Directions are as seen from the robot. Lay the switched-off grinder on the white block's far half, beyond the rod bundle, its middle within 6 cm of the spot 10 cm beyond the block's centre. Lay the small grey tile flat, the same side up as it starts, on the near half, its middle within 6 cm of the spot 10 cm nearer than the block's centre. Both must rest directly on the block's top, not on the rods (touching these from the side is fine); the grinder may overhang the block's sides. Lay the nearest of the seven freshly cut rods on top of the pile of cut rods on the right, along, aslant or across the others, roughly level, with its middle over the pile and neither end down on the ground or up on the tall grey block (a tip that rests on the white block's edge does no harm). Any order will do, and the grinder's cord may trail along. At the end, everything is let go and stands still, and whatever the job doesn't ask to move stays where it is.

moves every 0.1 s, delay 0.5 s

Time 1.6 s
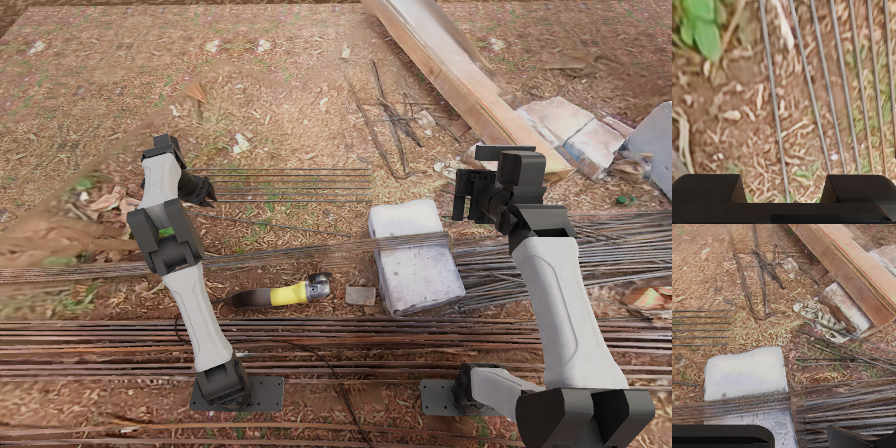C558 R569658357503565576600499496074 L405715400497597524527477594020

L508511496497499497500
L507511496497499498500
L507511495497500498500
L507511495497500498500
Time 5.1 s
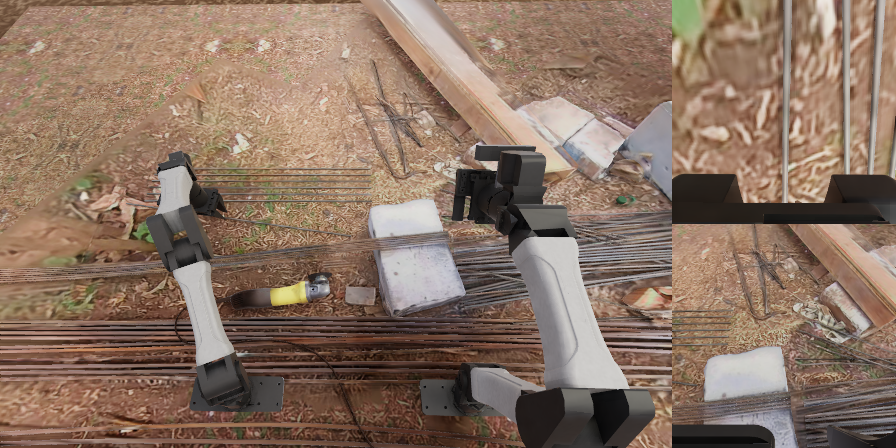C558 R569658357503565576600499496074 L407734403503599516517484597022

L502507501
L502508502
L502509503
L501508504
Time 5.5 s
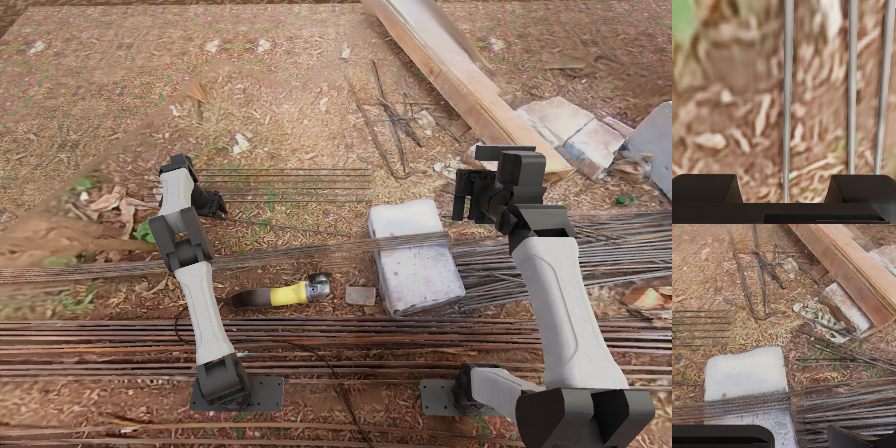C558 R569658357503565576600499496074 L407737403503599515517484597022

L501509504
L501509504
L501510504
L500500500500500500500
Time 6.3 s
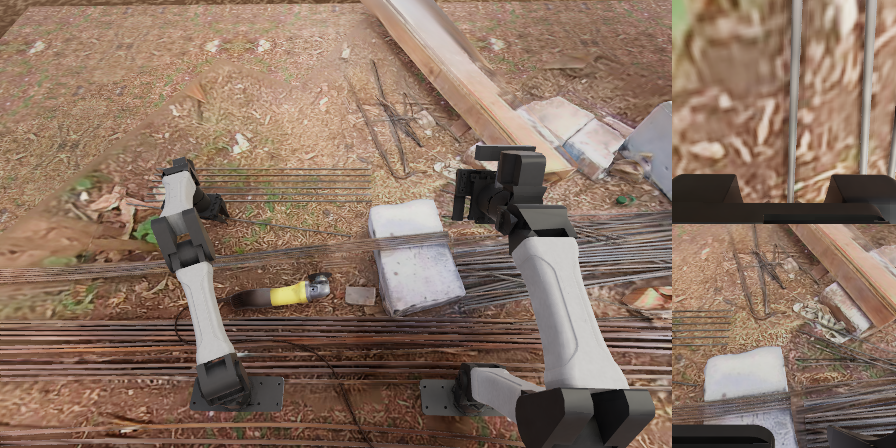C558 R569658357503565576600499496074 L407740403504599514517485597022

L500503500500500500479
L500504499499500500491
L500504498
L500504498
L500504498
L500504498
L500504498
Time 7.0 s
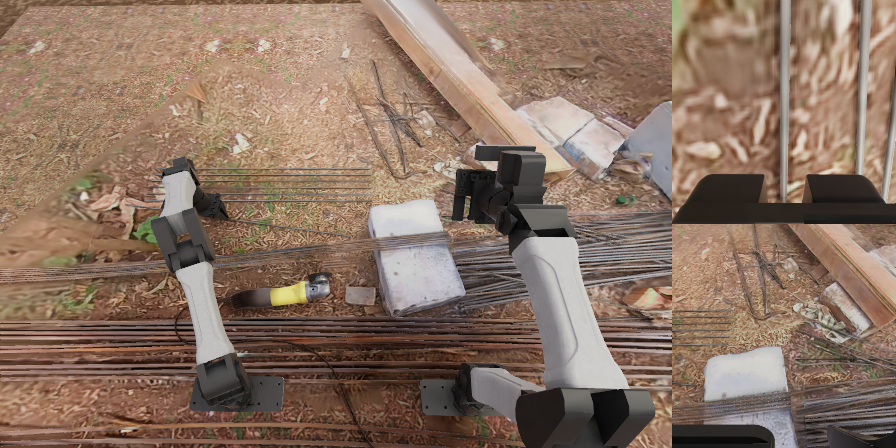C558 R569658357503565576600499496074 L407740403504599515517484597004

L500504498
L500504498
L500504498
L501503498
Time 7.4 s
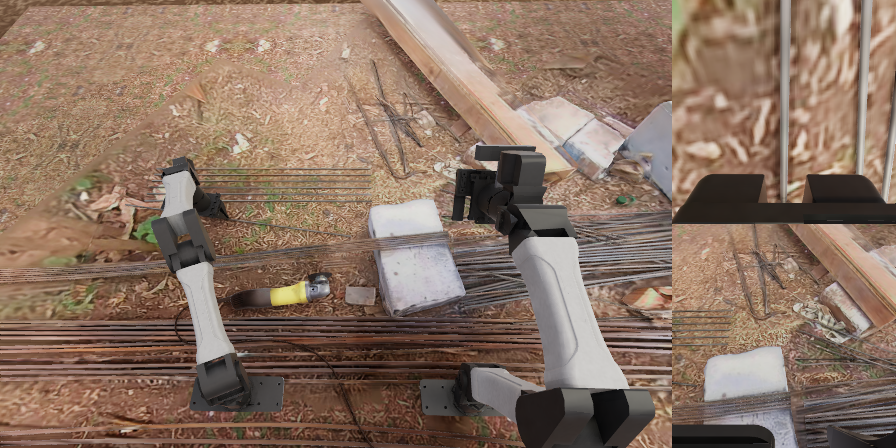C558 R569658357503565576600499496074 L407740403505599515517485597004

L501503498
L500503498
L501503498
L501503498
L501503498
L501503498
R496503502501503503500 L501495498
R491506504502506506500 L501487498
R485512508503511512500 L501472496501500500497
R480518510503515516500 L502456495502500500497
R477523513504519520493 L503433493504501500497
R475523516505523523493 L503410496507501500497
R473523519506525524500 L515394500511499500497
R473523521507527526500 L527385502514498501497
R474524522507528526493 L551400498512495501497
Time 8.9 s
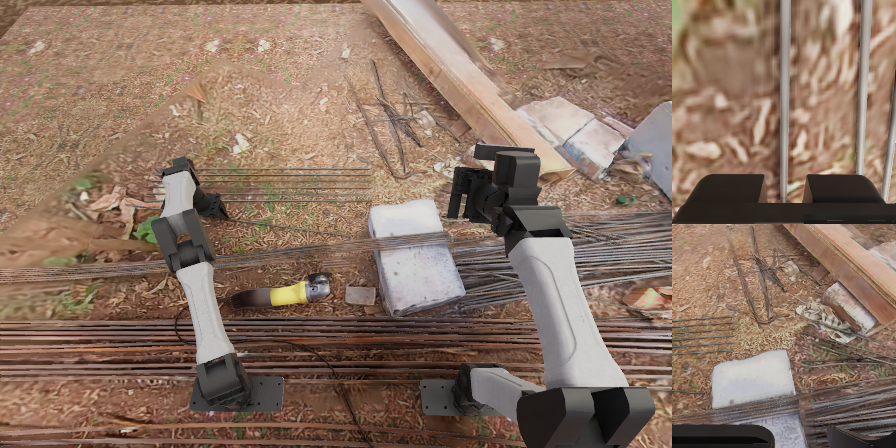C558 R566659359503563577599506491074 L407740403504599514517485597004

R474526522507528527494 L570421497510493501497
R474525522507528527495 L581442496508491500497
R475524522507528527500 L581454497507489500497
R475524522507529527494 L576457501509487500497
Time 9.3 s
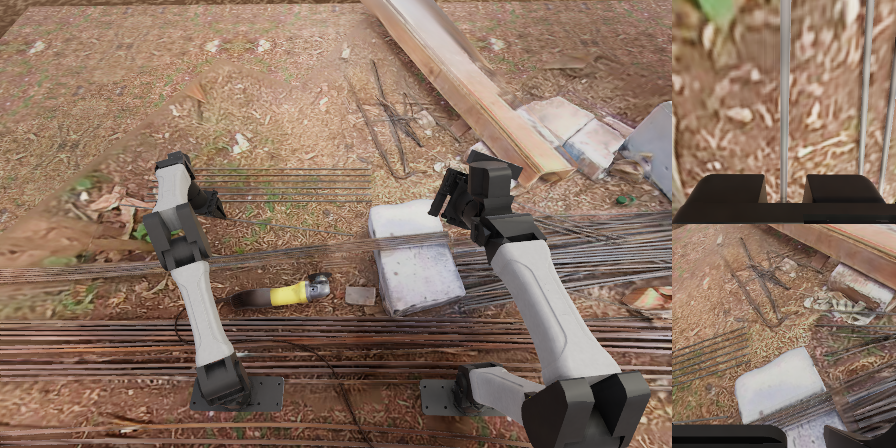C558 R557666362504561579593527474067 L409727397505599511516488598004

R475524522507529527500 L571455505510486500497
R475525521507529527495 L571455508512488500497
R476525520507529526500 L573456510512490499497
R477524520508529526500 L576461509511492498497
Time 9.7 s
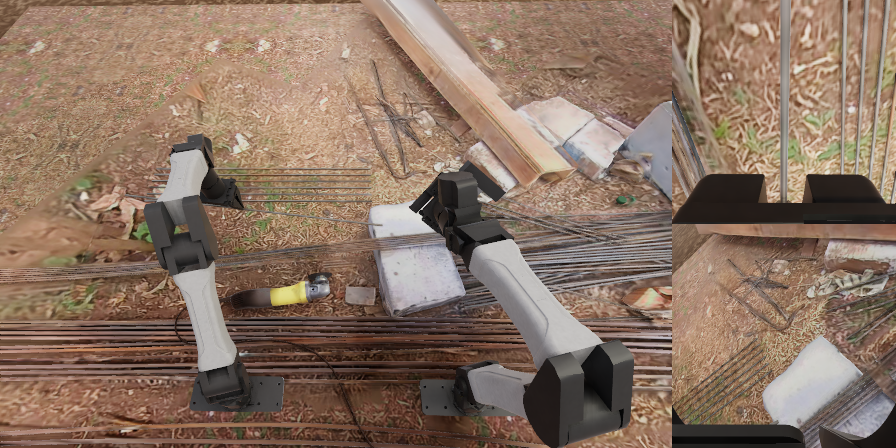C558 R547673367509559580575549456058 L432710392503599512514488598004

R478524519508529526500 L577465509510493498497
R478524521507527525495 L577465510510493497497
R477522522507525523495 L576469512509493497497
R475517526506518516500 L567477510506494497497
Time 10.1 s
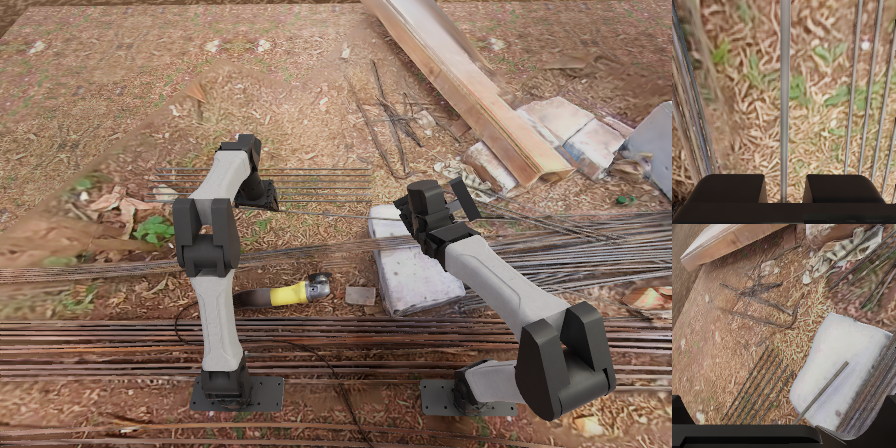C558 R537681373514558581548567444051 L457708389499599511508489599004

R473511528506513510500 L558483506504494497497
R477506525506508506500 L540482504503494498497
R483506520504506503500 L528479503503494498497
R493506511502504501500 L514476505503495497497
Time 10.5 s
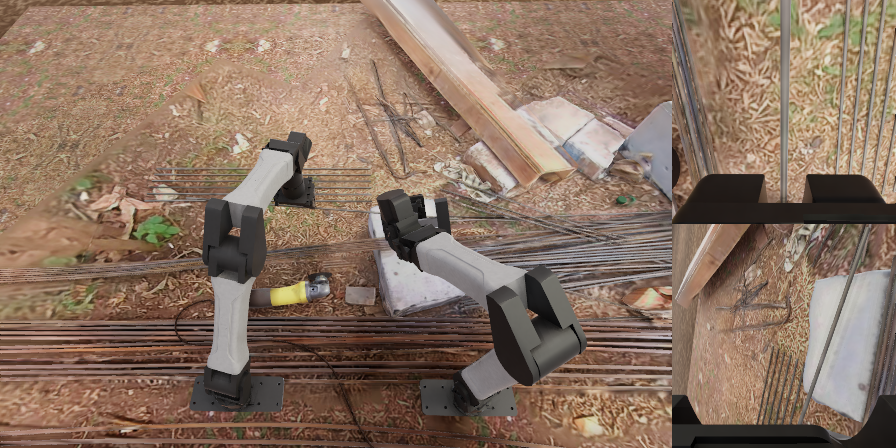C558 R528690378520558579517577439045 L483704389498599516508484598004

R498505506501503500500 L506475505504496497497
R501504502 L501476505504497497497
R501505502 L502476505504498497497
R501505502 L502476506505498496497
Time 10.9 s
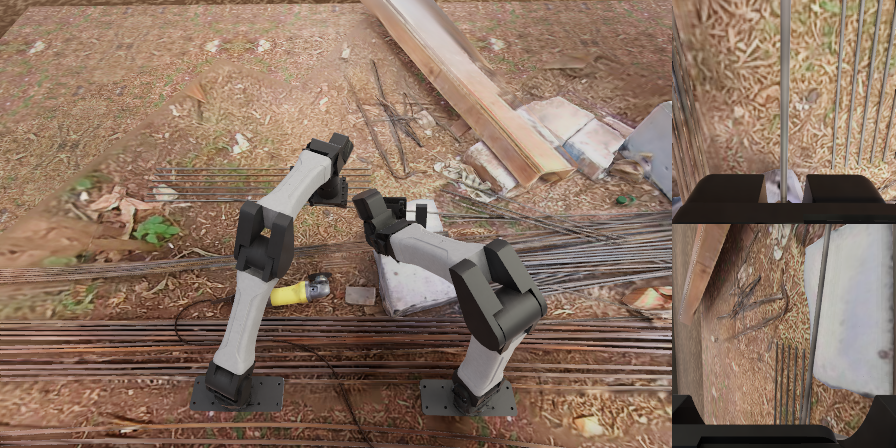C558 R519694385523557579502580441046 L503706390498599517507483598004

R500505502 L503476506505498496497
R500504501 L503477506505499496497
R500503501 L504478506505499496497
L503479505504500497497
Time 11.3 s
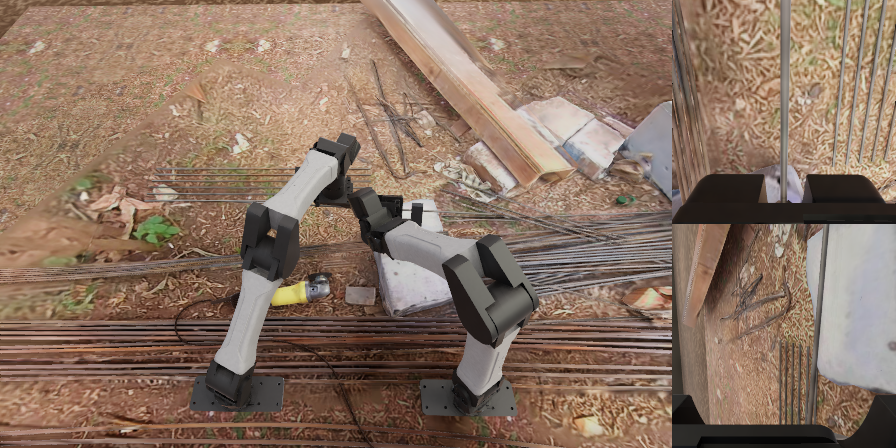C558 R518694387523557579500581442046 L505706390497599516504484599004

L501483503504500498497
L501486501503500498497
L500492500
hold
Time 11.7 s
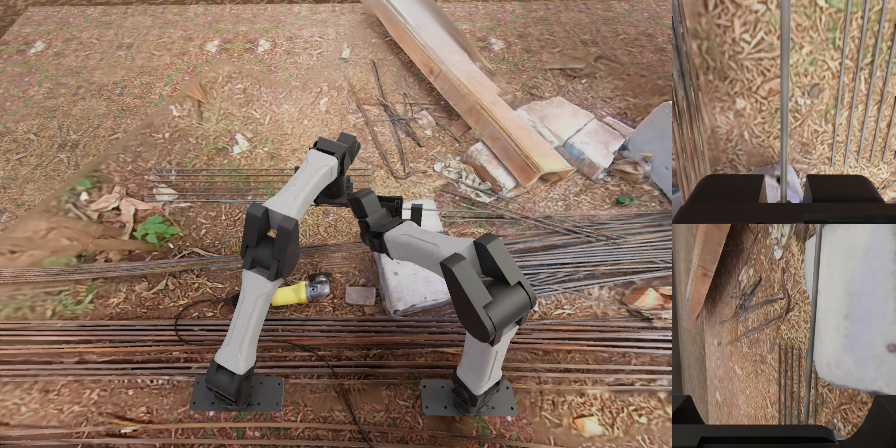C558 R518695387525557579500581442046 L505705390497599517503483599004

L499509499
L499511498
L499510499
L500506500
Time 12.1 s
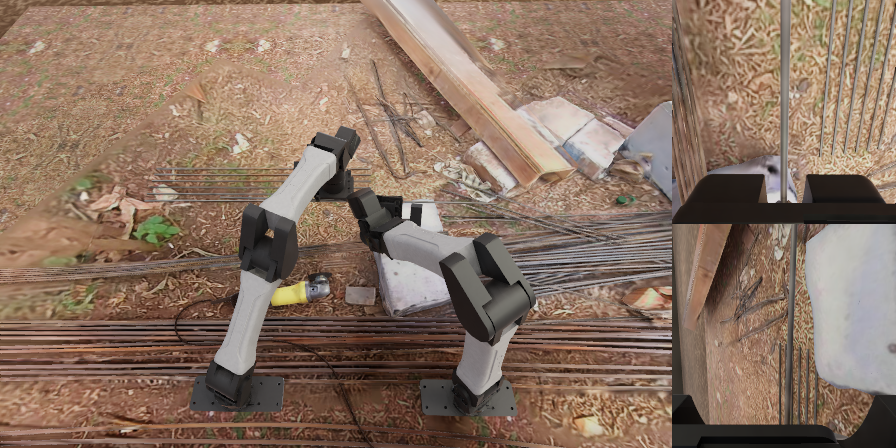C558 R518695387525556579500581442046 L506699392499598521502479598004

L500504501
L500504501
L500504501
L500504500
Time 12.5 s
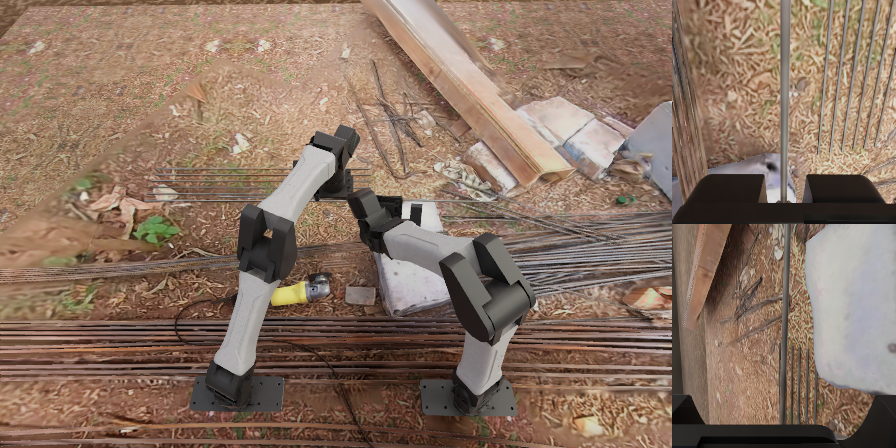C558 R518695387525556579500581442046 L505698391499598521502479598004

L500504500
L500504499
L500504500
L500504500
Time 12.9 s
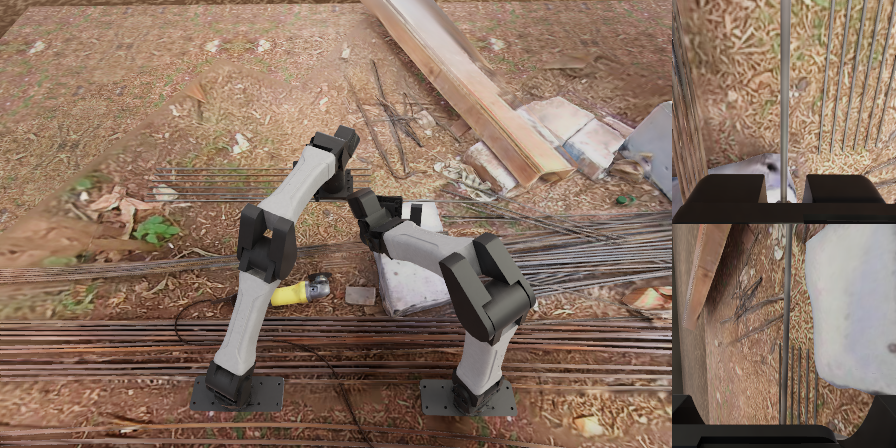C558 R518695387525556579500581442046 L506699391500598521502479598004

R501503505 L500504499
R503506509 L500503499
R503506509 L500502500
R503506509
R505504510
R505503511
R504503509
R503504508 L500498500
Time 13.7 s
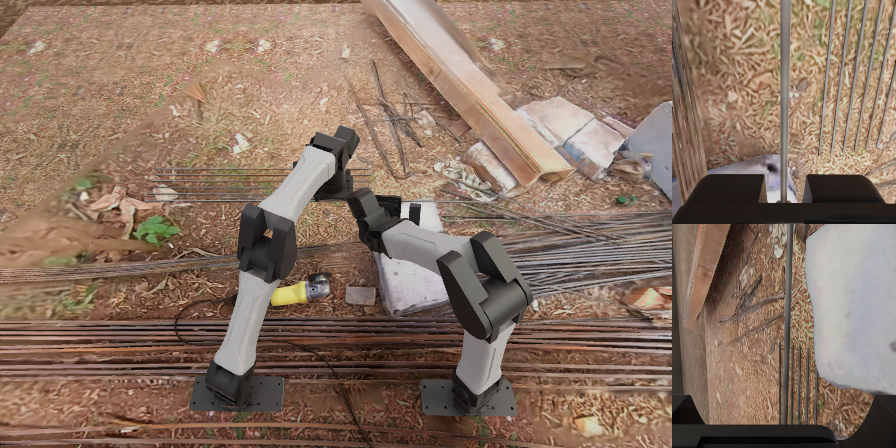C558 R518696388525556579500581442046 L505699391500598521502479598004

R502504508 L500498500
R503505509 L500498500
R503503507 L500498500
R502502504500498501491 L500498500
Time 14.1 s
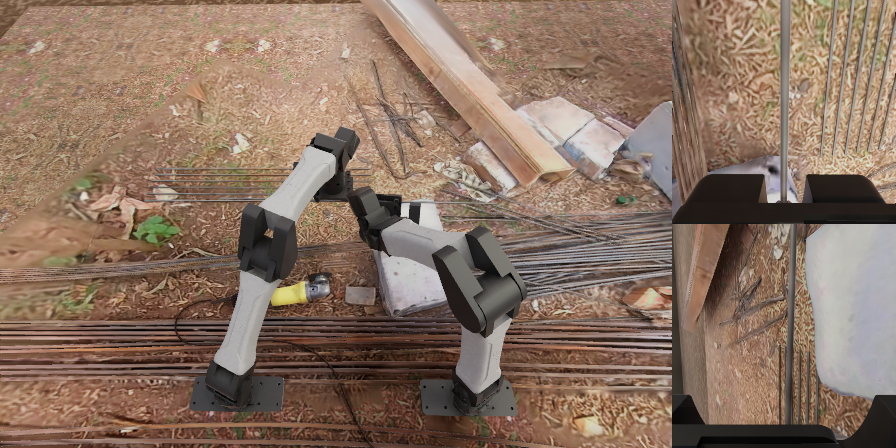C558 R519698391526556579500582442046 L505700391499598520502480598004

R501501502500498501491 L500498500
R501501502 L500498500
R502502501
R502503500
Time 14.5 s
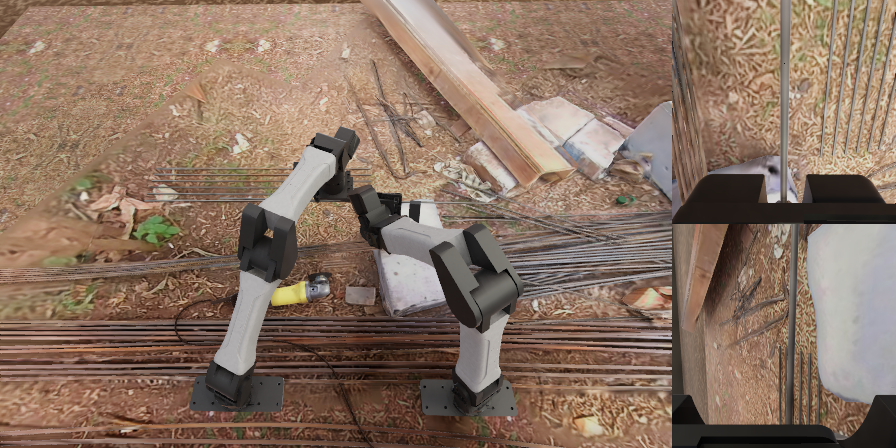C558 R519699393526556579500582442046 L505700391499598520502480598004

R503503499
R502503499
R501503498
R501503498499500499464
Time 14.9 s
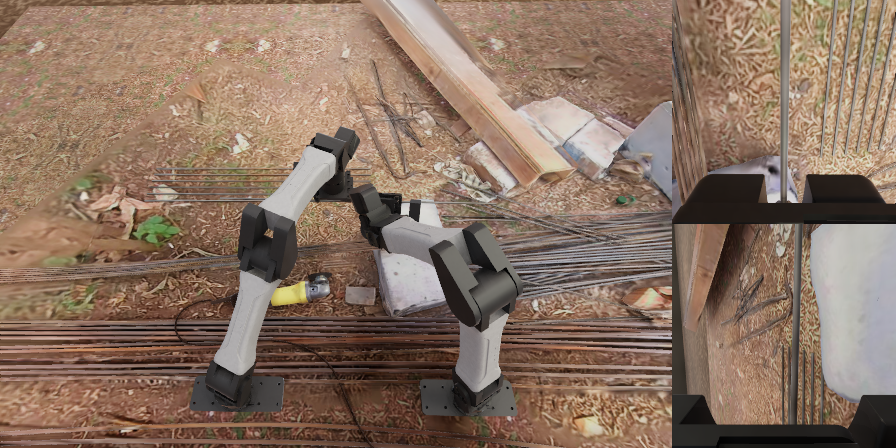C558 R519699394525555580499582443037 L505700391499598520502480598004

R501503498499500499464
R501503498499501499479
R500498500 L499500498
L499500498
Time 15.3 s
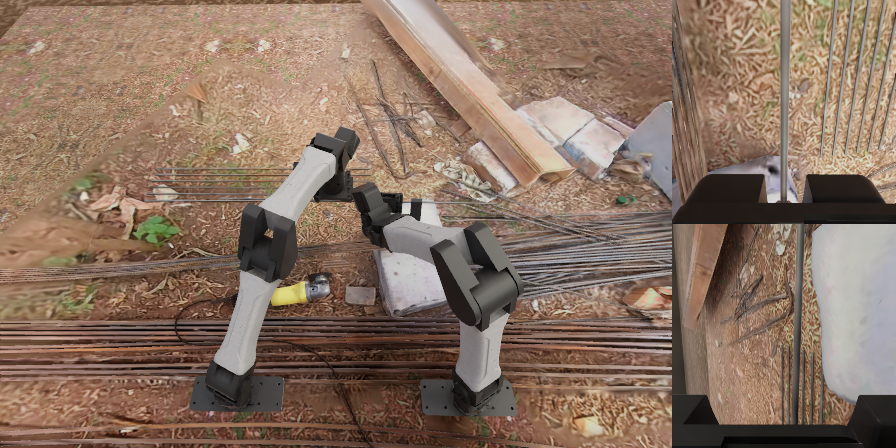C558 R519699394524556580499582443036 L505700391499598520502480598004

L499500498
L499500498
L499500498
R502498500 L499500498
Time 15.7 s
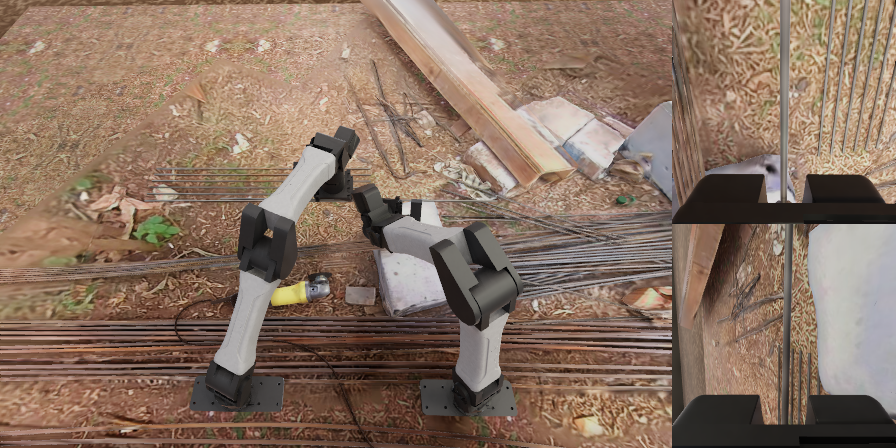C558 R520700394524556579500581442005 L506700392500598521502479598004

R502499500 L499500498
R502498501 L499500498
R502499501 L499500498
R502499501 L499500498
R501499500 L500500498
R501499500 L500500498
L500500498
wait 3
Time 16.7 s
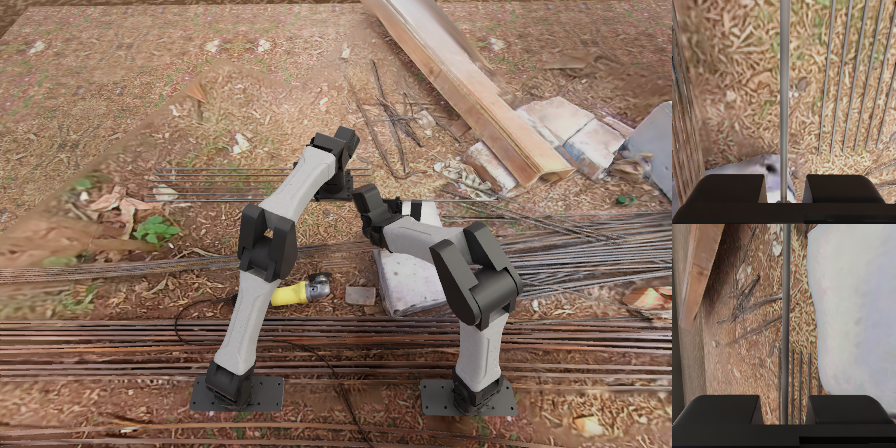C558 R520700394524556579499581442005 L506700392500598521502479598004

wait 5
L499500499499500500527
L499500499500500500527
L500499500500500500523
R498497502 L502498504
R497497502501499503496 L502498505
R496497502501499503496 L502498505
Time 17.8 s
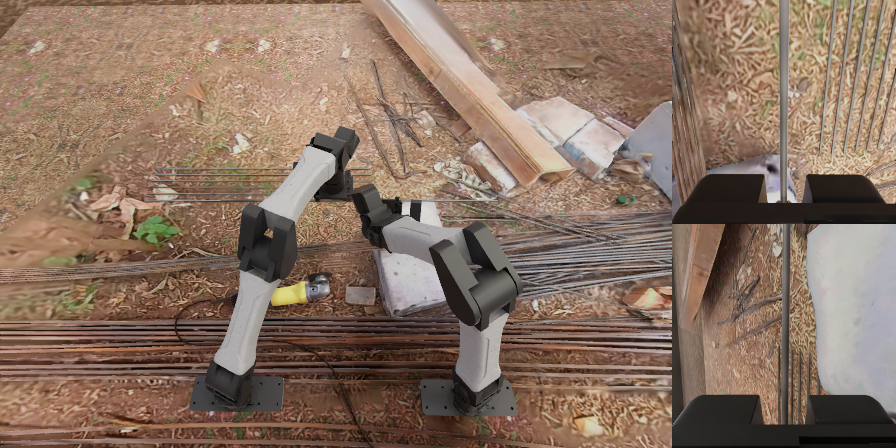C558 R520700393525556579500581442005 L506700391500598521502479598006

R497497502501499503496 L502498505
R497497502 L502498504
R497497502 L498487501
R497497502 L494476498
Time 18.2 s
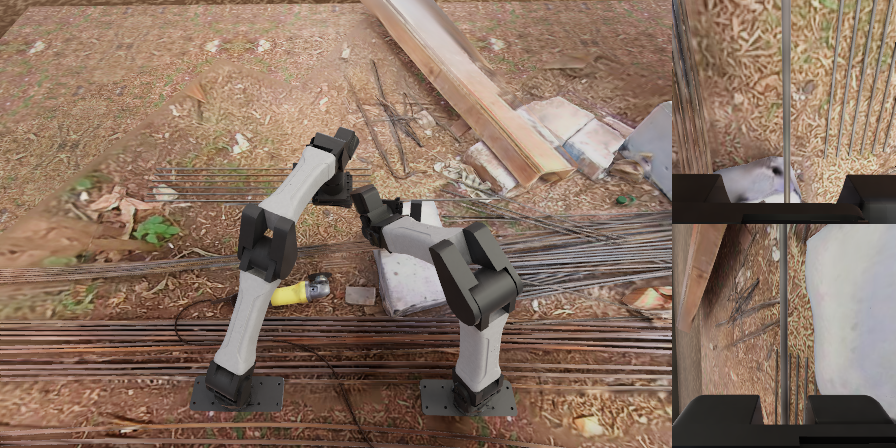C558 R521701393526557578501581441005 L505700390499598518502482598031

R508496498500499502496 L481461492501501500507
R520496494498499501496 L468449487501501501507
R540496487496498501496 L449456483501503504511
R555495480494498499496 L436469481501505506505
R564493475492496499496 L428490478500507509509
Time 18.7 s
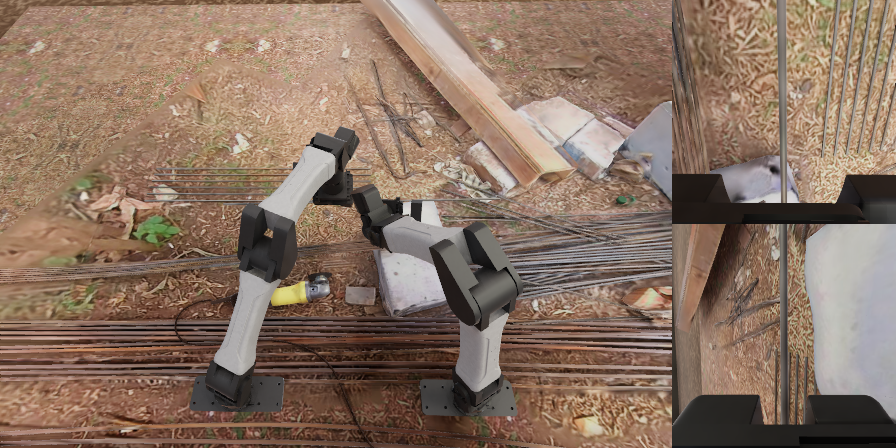C558 R521701393526557578501581441005 L505699391500598520502480598031

R566493474491495499496 L428503482500508510505
R566497470489492499496 L431506487502509510509
R565503466487491499496 L433503491503510509505
R564508463485490499496 L434499491505510509509
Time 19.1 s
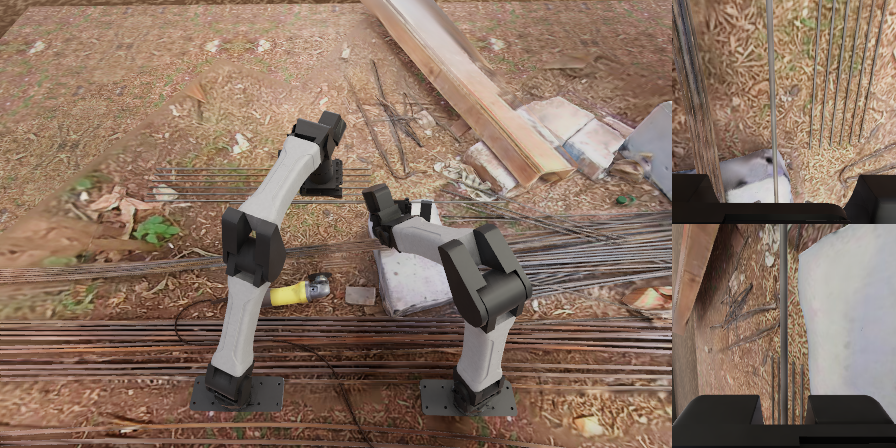C558 R528701392525560576499579438005 L496684388501597524503476597042

R561511461483489499496 L433497490505511509505
R560513462483488499496 L432498488504511510509
R558514462483487499496 L432499488504511510505
R557512466484487500496 L432501488503511510509
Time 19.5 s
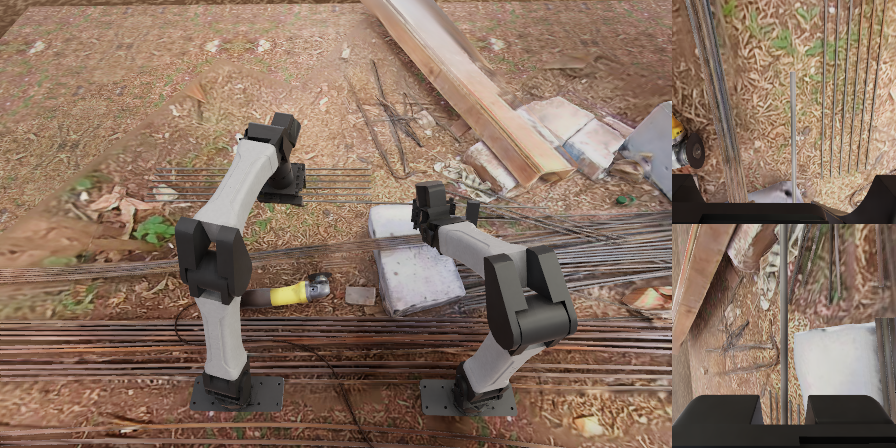C558 R554697387526564572496575434005 L473682381495597524509477597052

R557508471486487500496 L433501487502511510505
R558509476488488501496 L438501488502511509508
R558517476487489501496 L444501488502512508500
R556523475486490502496 L458503490501511506505
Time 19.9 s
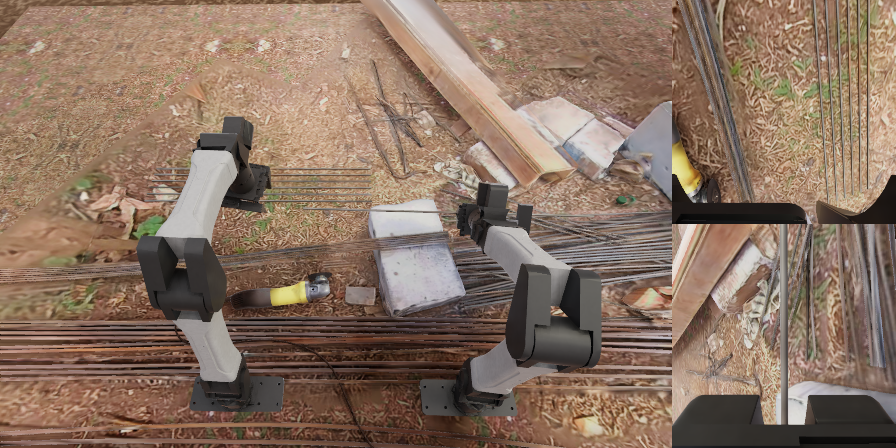C558 R581698378526572564496567426005 L450679377490595529516472595062

R556524475487490503496 L470504492500510504500
R556522478488490503496 L486506496499508502500
R557521480489491503496 L496507497499506501500
R557521481489492503496 L501507497498504500500
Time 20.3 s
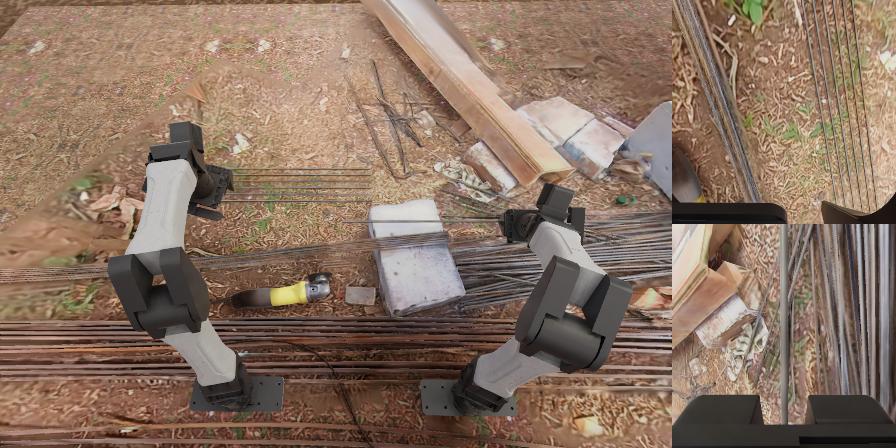C558 R607697372525577558499561420005 L427677373483592534524470592071

R556522482489492503496 L502507497
R555524481489492504496 L502506497
R555525480489493505496 L502506497
R551525480489494506496 L501506497
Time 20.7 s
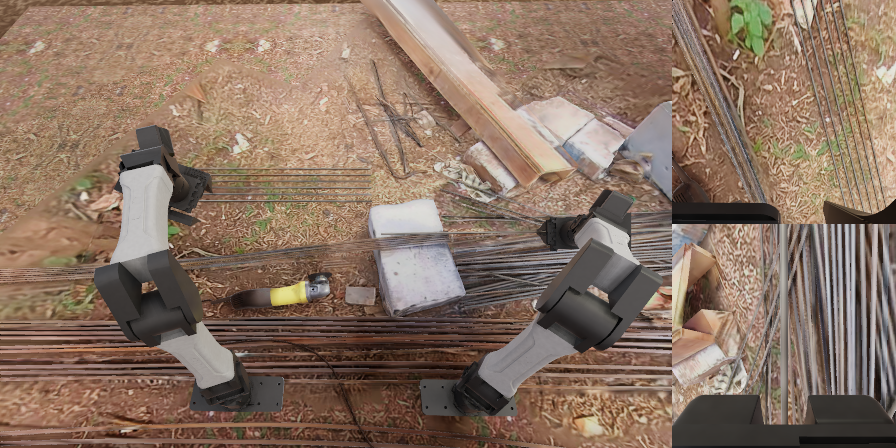C558 R632702367525582552501553415005 L417676371481591537531470590073

R548524480489494506496 L501505498
R532529482490494507496 L500503499
R518535484490494508496 L500503500
R497545486491494510496 L500502500
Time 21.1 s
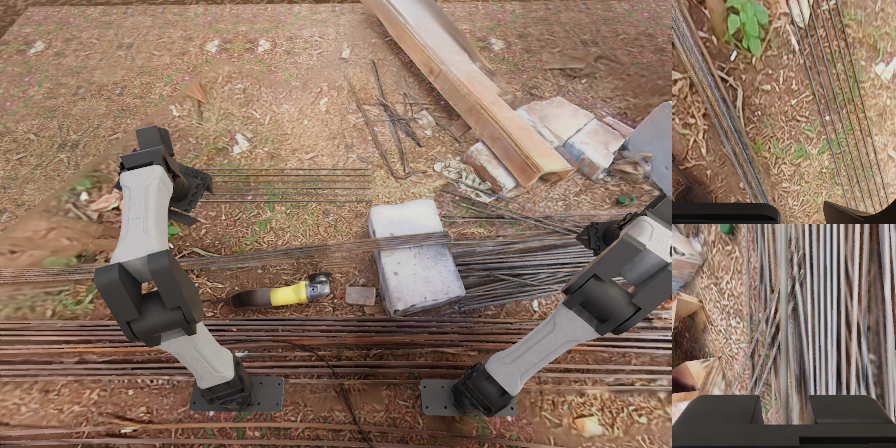C558 R658705364527584547503548412005 L417676371481591538534470589073

R487551489492495511496 L500502500
R480548491494496510496 L500502500
R482541494495496508496 L500502500
R484536496497496506496 L500502500
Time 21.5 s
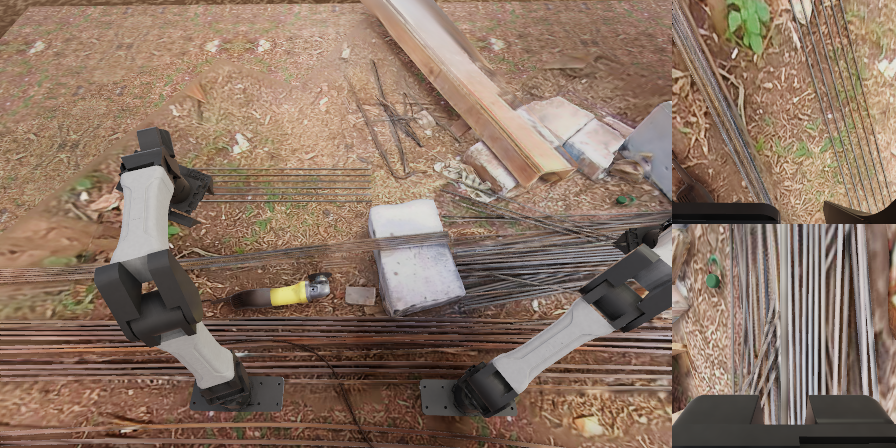C558 R682709361530585543505544410005 L417677371482591537534471589073

R488531499498497504496
R489531500498497504496
R488531500498497504496 L500502500
R489527499498497504496
